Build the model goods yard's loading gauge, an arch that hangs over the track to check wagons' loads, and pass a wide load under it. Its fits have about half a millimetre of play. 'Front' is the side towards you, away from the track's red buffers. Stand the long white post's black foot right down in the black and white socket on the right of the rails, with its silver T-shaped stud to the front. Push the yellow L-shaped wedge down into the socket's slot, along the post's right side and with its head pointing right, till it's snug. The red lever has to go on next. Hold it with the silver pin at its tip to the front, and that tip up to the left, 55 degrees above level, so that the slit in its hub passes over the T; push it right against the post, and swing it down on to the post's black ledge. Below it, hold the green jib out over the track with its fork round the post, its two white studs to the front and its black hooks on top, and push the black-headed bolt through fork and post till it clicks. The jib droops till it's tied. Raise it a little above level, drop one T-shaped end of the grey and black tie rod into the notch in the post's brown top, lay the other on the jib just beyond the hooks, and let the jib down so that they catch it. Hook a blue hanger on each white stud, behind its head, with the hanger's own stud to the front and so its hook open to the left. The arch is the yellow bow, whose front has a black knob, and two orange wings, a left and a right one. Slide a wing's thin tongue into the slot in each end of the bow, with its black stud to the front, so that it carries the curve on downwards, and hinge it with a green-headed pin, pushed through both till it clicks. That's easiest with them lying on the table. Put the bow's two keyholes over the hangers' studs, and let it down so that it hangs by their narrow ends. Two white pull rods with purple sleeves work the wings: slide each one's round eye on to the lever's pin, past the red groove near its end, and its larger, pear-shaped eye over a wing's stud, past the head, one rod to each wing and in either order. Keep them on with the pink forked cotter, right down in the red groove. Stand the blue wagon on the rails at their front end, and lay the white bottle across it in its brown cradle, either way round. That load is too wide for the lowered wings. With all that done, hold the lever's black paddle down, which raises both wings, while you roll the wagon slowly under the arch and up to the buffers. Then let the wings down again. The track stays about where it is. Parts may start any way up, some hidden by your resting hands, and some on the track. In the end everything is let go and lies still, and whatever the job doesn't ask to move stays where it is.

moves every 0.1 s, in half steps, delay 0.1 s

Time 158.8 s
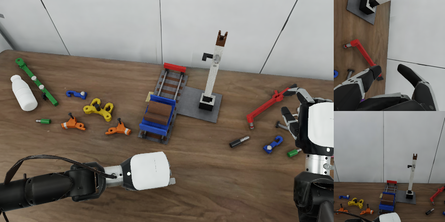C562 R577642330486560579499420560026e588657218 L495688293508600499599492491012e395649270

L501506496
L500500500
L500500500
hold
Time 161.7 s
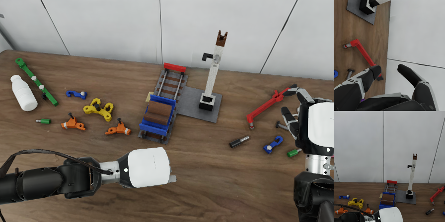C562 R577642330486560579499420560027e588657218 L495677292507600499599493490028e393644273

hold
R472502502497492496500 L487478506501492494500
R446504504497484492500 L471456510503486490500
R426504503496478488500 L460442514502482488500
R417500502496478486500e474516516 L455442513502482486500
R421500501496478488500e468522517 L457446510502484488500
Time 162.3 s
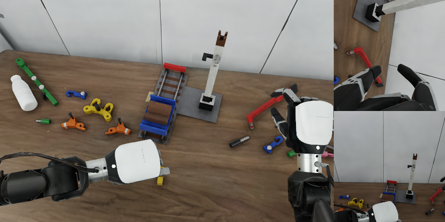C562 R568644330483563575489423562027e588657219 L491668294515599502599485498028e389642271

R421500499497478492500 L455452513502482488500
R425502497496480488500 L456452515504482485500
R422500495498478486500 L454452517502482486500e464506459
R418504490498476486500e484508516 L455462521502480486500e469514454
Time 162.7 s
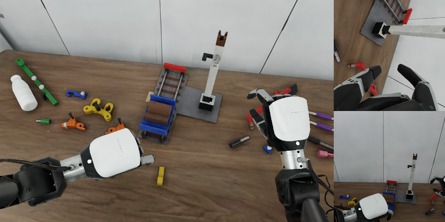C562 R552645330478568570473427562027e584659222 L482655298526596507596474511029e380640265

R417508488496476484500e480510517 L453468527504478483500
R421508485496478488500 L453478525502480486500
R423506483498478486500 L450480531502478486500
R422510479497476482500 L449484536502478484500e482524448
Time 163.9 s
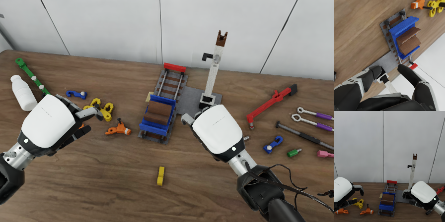C562 R514654318478581554428449547027e582657231 L455641319549582529569443544029e373650243

R446520461499478478500 L451488539501476482500
R452518464499480482500 L457490535502480484500e527538480
R456518464499480482500 L457496537502480484500e538546480
R457524458501478478500 L454496545501476480500
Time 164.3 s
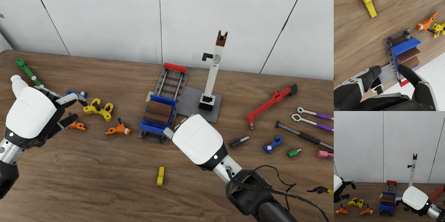C562 R506658312482584551418459539027e581656233 L447638326553576537558436550029e376654240

R464518463501480482500 L459502540500480484500
R469518464501482482500 L462510542502480486500
R472522462501482478500 L459518550504478483500e552542495
R472522462501482480500e512476525 L461524550500480486500e556544496
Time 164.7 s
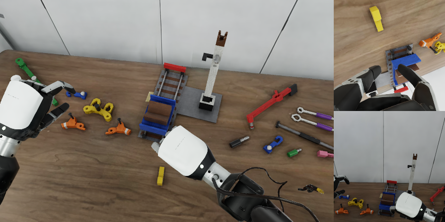C562 R500662306488586550409470529027e581655236 L439637334555570546543429556029e381660239

R483510478503488490500e513476520 L466530547500482484500
R495500493501494496500 L468530545502484486500
R500496502 L473530540500486488500
R498496502 L479526533499488492500
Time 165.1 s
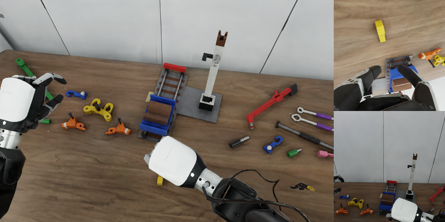C562 R497664301491586549405477522027e583652239 L431643344556563554527425560029e390666239

L489514522501494494500e531516506
L493510519501494496500e531514506
L492510517501494496500
Re509488507 L492512515501494496500
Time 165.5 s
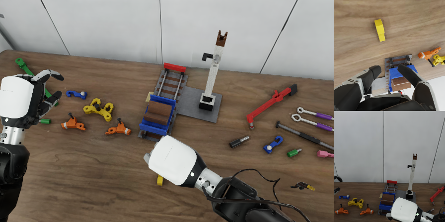C562 R497664301491586550405477522027e583652239 L428645347555561557522424561029e394668240

Re509488507 L492510515499496496500
L496510513499496496500
L496508513
L496508513501496496500
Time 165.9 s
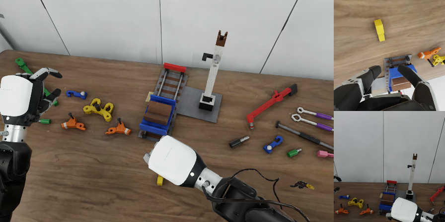C562 R497664301490586550405477522027e584651240 L426647350555559559518423561029e397669241

L495508511e519508503
L499506506
L502504502
hold
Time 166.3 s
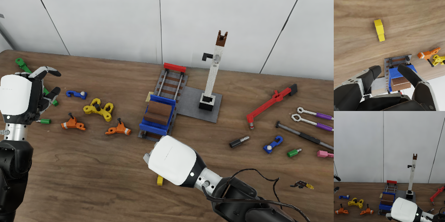C562 R497664301490586550405477522027e584651240 L425647352555558560515422561029e398669241

L504504499
L504502499
L504502499
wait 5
R496516488501494494500
R493530477504488485500
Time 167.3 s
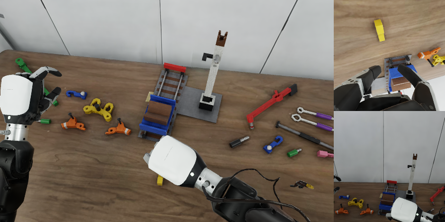C562 R496664301490586550405477521027e584651240 L426647352555558560516422561029e399670241

R493548467503484477500
R492560461502482473500
R495560466503484477500
R498558470502486484500e505490507
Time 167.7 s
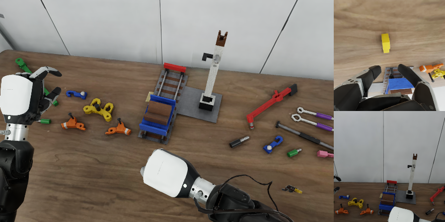C562 R495672296497585552401490511027e584650240 L426647352555558560516422561029e399670241

R497548480499492492500e505490507
R501538492499498494500
R502526502
R500520500
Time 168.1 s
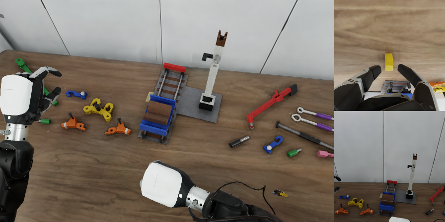C562 R495681293500585552400496507027e584650240 L426647352555558560516422561029e399670241

R498520498e500498502
R498518498e501496504
R500516498
R500512502
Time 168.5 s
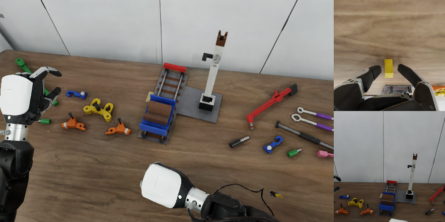C562 R494684292500586552400496506027e584650240 L426647352555558560516422561029e399670241

R500508502500500500487
R502504502500500500487
R502502500500500500480
R500502500500500500486
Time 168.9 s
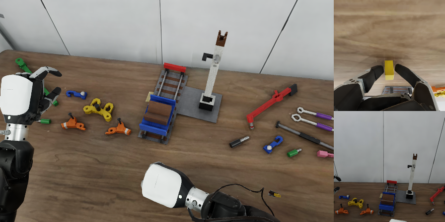C562 R494685292499585552400495506013e584650240 L426647352555558560516422561029e399670241

R500502500500500500492
R500500500500500500492
R500500500500500500492
hold
R500492498
R500484498
R499468496
R499454492e510478517
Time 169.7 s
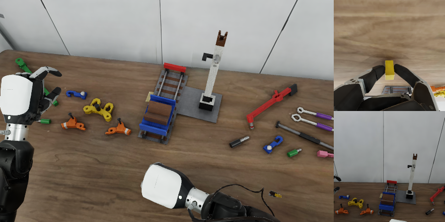C562 R494683291500586551400496507012e585649241 L426647352555558560516422561029e399670241

R499446490
R499448490
R499470494
R500484500
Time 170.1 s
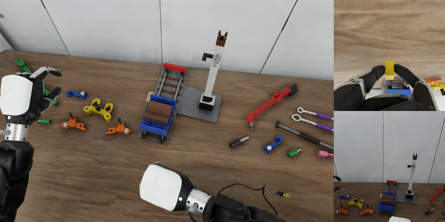C562 R494676289499586551400495506012e586646243 L426647352555558560516422561029e399670241

R503494504
R503498504
R502496502
R502498502
hold
